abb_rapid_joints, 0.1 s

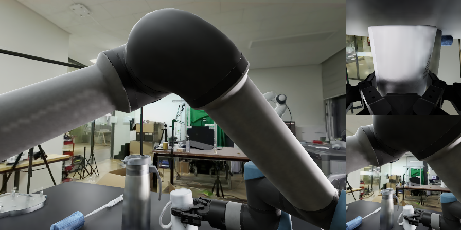R joints -222 -28 69 -47 -34 5, 632 -114 92, 14 99 -7, -99 14 -1, 77. Camera 91 -325 350, 91 41 8, 41 -91 1
MoveAbsJ [-222.0,-28.1,68.8,-47.4,-34.2,5.5], vmax, fine, tool0;
g_MoveTo 77.5;

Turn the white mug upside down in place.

MoveAbsJ [-221.9,-27.5,68.5,-47.0,-34.2,5.1], vmax, fine, tool0;
g_MoveTo 85.0;
